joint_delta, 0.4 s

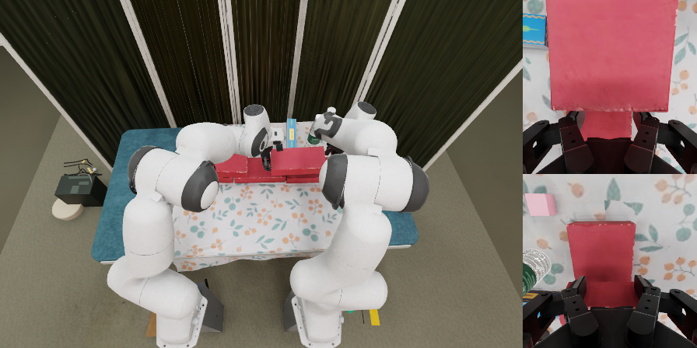R joints -9 14 -4 -124 18 136 18, 549 -341 132, 3 20 -98, -100 -2 -3, 60. L joints -22 26 -7 -111 -10 141 22, 552 -79 111, 0 -17 -99, -100 -3 1, 59. Camera -142 -38 1136, 53 -1 -85, -1 -100 0

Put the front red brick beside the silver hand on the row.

R509573507541513514520501 L507553488549490509533499
